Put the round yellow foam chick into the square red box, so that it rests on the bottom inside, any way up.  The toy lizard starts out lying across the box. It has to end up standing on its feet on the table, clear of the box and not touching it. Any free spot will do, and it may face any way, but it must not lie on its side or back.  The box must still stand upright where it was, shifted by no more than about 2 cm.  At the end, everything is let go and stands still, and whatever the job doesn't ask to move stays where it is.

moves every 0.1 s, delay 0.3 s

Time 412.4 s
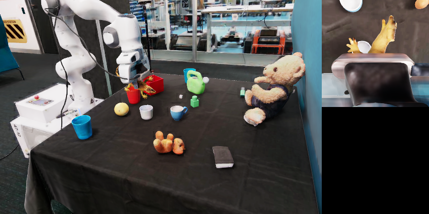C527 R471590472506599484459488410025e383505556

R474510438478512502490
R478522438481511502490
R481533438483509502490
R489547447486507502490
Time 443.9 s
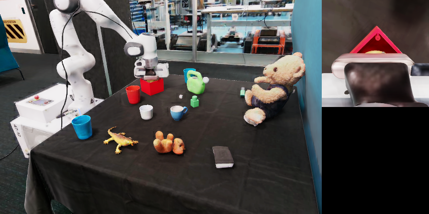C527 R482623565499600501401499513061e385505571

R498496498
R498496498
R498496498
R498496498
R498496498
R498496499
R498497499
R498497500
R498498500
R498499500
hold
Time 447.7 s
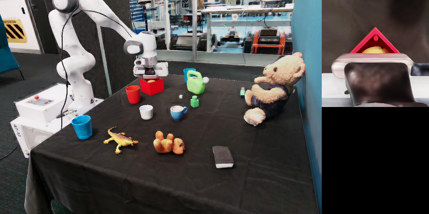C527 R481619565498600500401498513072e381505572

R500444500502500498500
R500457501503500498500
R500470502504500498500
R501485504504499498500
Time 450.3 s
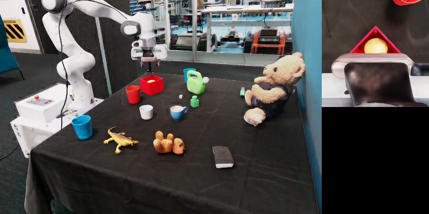C527 R481595564500600500401500513072e368505577

done
